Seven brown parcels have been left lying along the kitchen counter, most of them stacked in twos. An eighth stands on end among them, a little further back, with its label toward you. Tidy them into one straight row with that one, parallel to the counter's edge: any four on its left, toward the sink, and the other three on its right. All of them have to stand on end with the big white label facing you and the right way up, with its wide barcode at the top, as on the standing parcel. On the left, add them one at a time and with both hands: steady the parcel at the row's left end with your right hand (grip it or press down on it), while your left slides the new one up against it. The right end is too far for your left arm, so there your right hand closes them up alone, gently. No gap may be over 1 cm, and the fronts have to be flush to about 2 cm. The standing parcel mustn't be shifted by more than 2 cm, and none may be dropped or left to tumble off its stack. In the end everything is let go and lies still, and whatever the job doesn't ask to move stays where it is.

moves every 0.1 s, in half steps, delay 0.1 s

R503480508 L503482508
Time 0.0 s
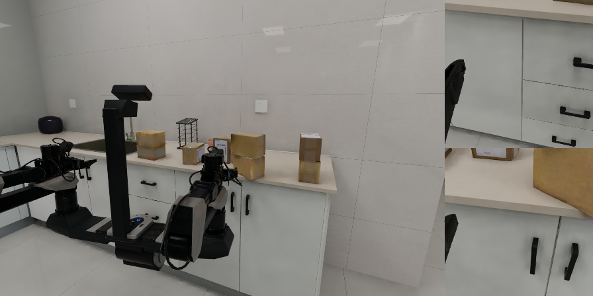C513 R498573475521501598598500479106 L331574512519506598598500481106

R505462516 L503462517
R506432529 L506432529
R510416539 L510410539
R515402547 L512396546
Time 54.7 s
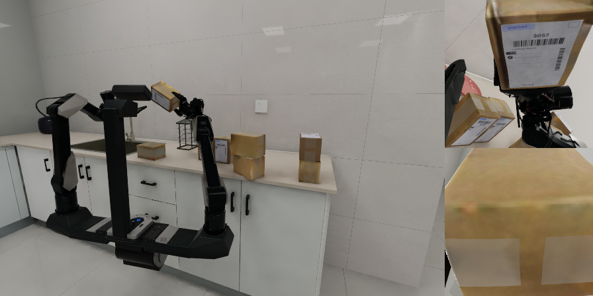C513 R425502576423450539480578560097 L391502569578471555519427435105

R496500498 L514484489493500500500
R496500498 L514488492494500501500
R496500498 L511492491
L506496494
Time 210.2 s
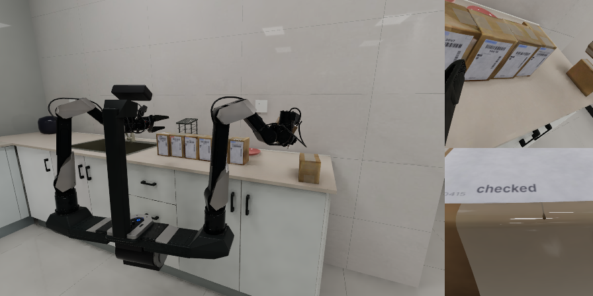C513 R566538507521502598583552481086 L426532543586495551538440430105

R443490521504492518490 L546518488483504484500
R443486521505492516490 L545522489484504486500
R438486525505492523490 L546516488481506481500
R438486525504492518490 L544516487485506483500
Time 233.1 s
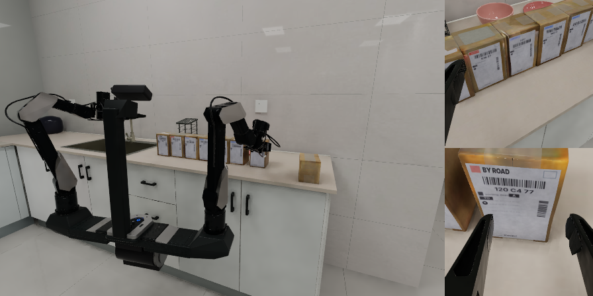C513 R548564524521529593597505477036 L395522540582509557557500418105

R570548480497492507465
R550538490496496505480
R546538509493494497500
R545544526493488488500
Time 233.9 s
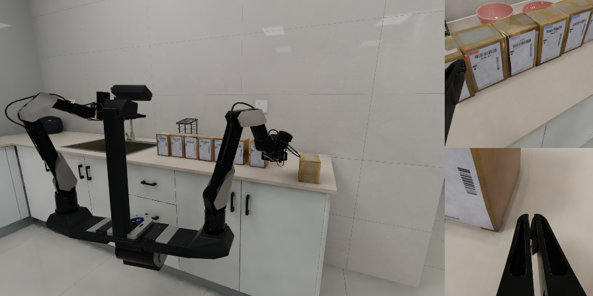C513 R564576529509533594600497491000 L395522540582509557557500418105

R514528553498480501500
R507518545502480503500
R504512537502484503500
R503512531501486502500
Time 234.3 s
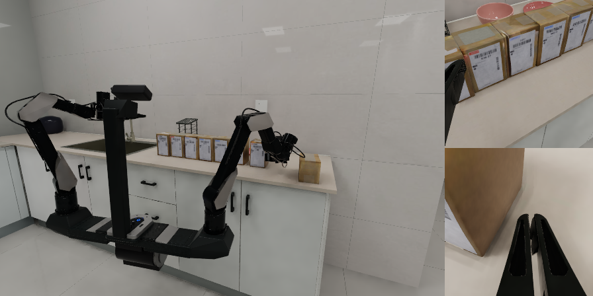C513 R566579537498533594600498503000 L395522540582509557557500418105

R501510525501488502500
R501508521501490502500
R500508519502490503500
R498506520502490503500
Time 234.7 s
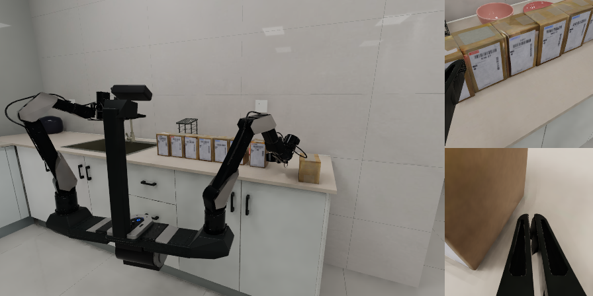C513 R566580541491532594599499510000 L395522540582509557557500418105

R498508520502492503500
R497506518501492502500
R497504511501494502500
R499502506
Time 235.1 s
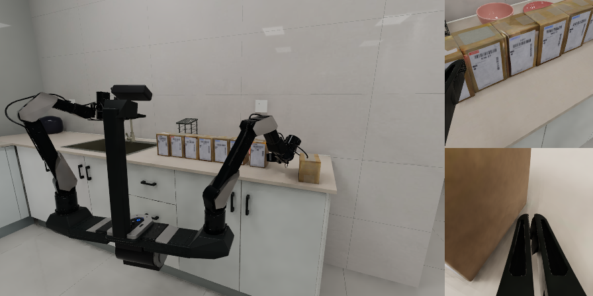C513 R566581543486530594599500514000 L395522540582509557557500418105

R498504504
R499504503
R498502504
hold
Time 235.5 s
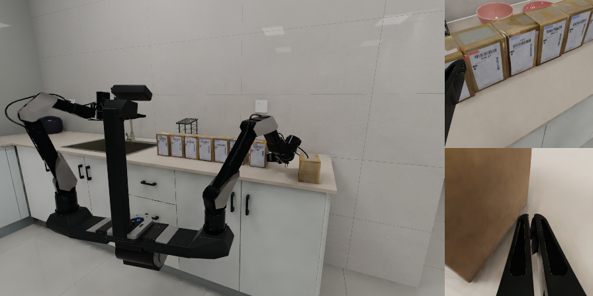C513 R566581543486530594599500515000 L395522540582509557557500418105

hold
hold
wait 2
R490500506
R477500512
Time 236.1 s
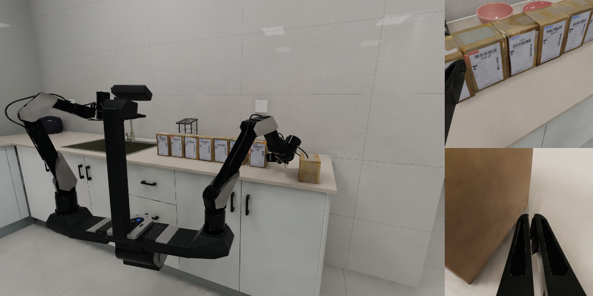C513 R566581544485530594599500515000 L395522540582509557557500418105

R467502516
R466498517
R479496508
R479496508
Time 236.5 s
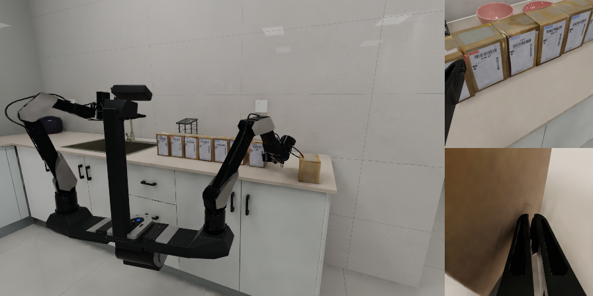C513 R560582547485530594599501516000 L395522540582509557557500418105

R481496507
R477496509
R486496504
R489498502
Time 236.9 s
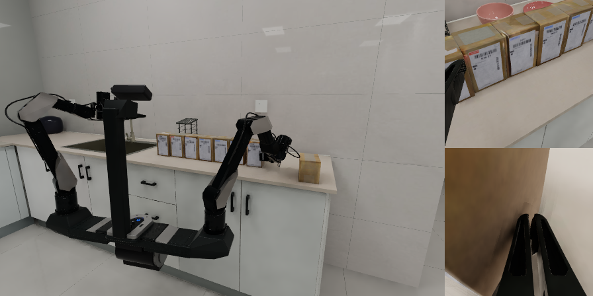C513 R557582549485530594599501516000 L395522540582509557557500418105

R488498503
R483498506
R483496506
R486496504
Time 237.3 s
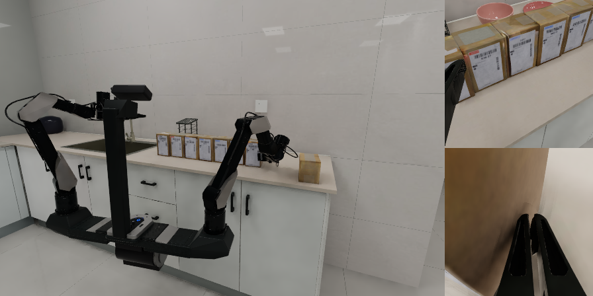C513 R555582549486531594599501515000 L395522540582509557557500418105

R489496502
R492496503
R494496501
R494496501
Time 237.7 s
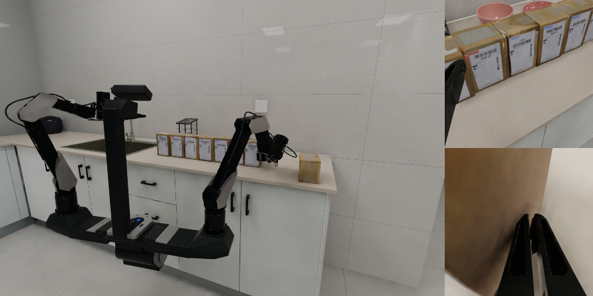C513 R554582550486531594599501515000 L395522540582509557557500418105

R496498500
R496498500
R496498500
R498498501
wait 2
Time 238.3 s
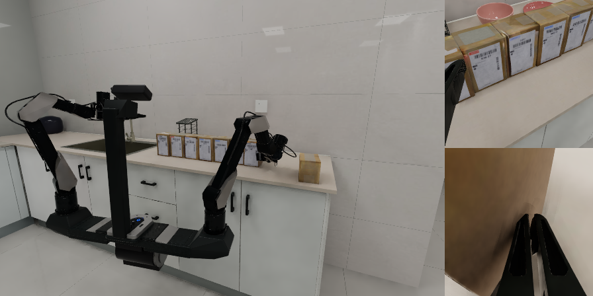C513 R554582550486531594599500515000 L395522540582509557557500418105

hold
R512498493
R524498485
R529490463
R532486445
R531476432
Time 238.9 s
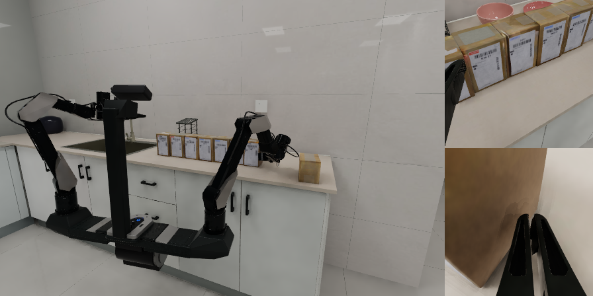C513 R557580545484530594599500517000 L395522540582509557557500418105

R526470425499506498500
R519480451
R513464449504510495500
R507446435508512490500
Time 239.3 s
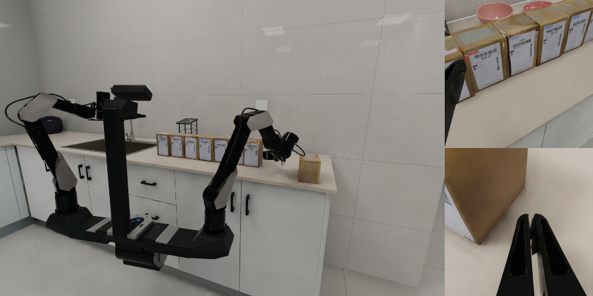C513 R559574533488530595599499513000 L395522540582509557557500418105

R514428412510518486500
R515420403512520485500
R525440411510518489500
R534460422506516494500
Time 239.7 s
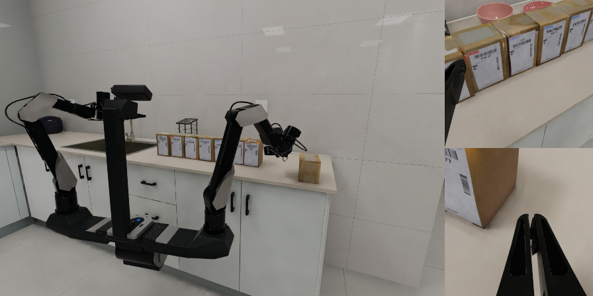C513 R562561518498523597599490504000 L395522540582509557557500418105

R538476429503516498500
R543482429504518500540
R546486429504518500540
R547492428504518502540
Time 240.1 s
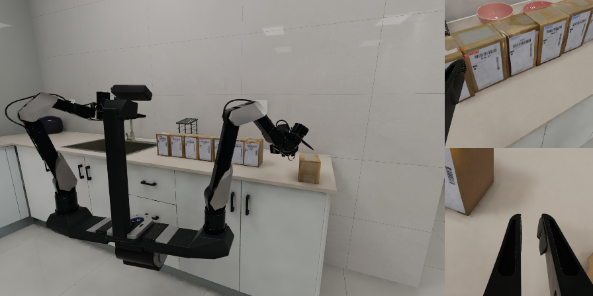C513 R569558506508520598599490494030 L395522540582509557557500418105

R532496452501512502540
R533500451503514501540
R536504440504516502540
R545508425503520505531
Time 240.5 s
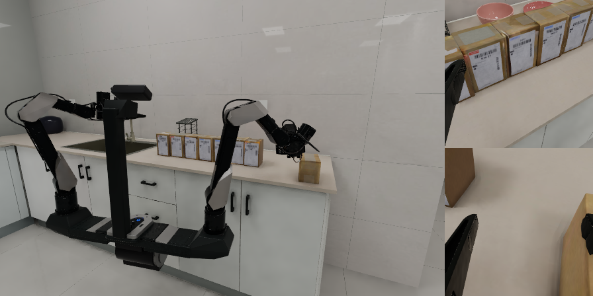C513 R574556496516518597598490486089 L395522540582509557557500418105

R531510451503514505517
R531512451503514505505
R534516441505516504500
R544520426506520506500
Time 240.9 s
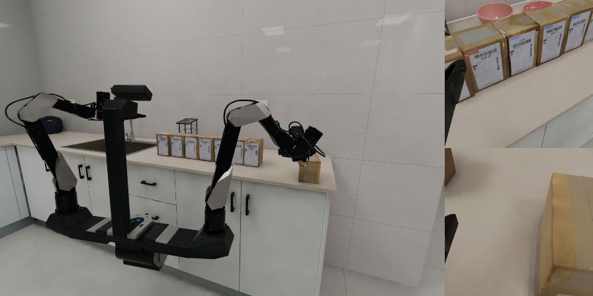C513 R580557486524516596597493477105 L395522540582509557557500418105

R529518452503514505500
R527524464503510505500
R529528468505508504500
R532532464506510506500
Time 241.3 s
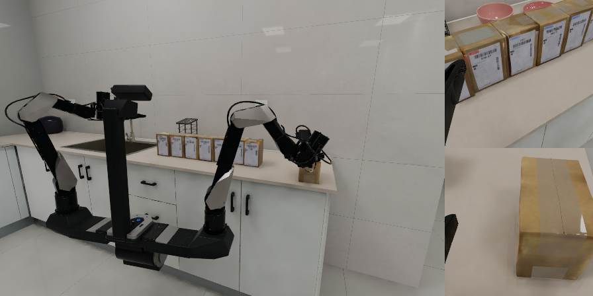C513 R585560479530513594595495470105 L395522540582509557557500418105

R524528471506508506500
R518526484505504504500
R516526492
R515526493502502503500
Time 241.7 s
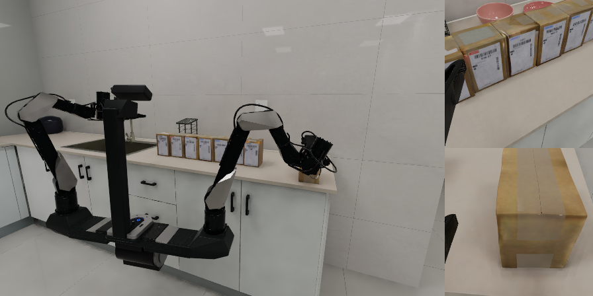C513 R589564476533511594594497467105 L395522540582509557557500418105

R513522494502502503500
R511522495504500502500
R512520497
R512522497503500505500
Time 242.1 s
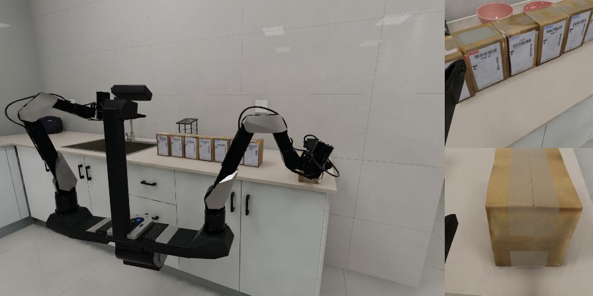C513 R591566476532509594595498468105 L395522540582509557557500418105

R508516497
R505512497
R502508496
R502506496
